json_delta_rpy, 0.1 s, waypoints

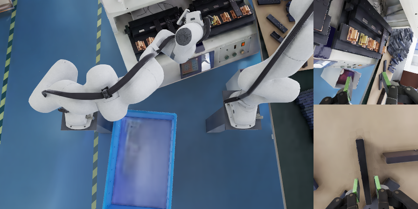R 412 -851 46, -1 0 -100, -100 5 1, 33. L 353 -250 227, 56 -46 -69, 53 -44 73, 62. Camera -307 12 1258, 23 1 -97, 0 -100 -1

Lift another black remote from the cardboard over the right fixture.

{"right": {"position": {"x": 1.9, "y": -0.9, "z": -17.7}, "rotation": {"roll": 0.1, "pitch": -0.6, "yaw": 0.0}, "grip": 0.27}, "left": {"position": {"x": 0.3, "y": -0.1, "z": -0.3}, "rotation": {"roll": -0.2, "pitch": -0.2, "yaw": -0.6}}}
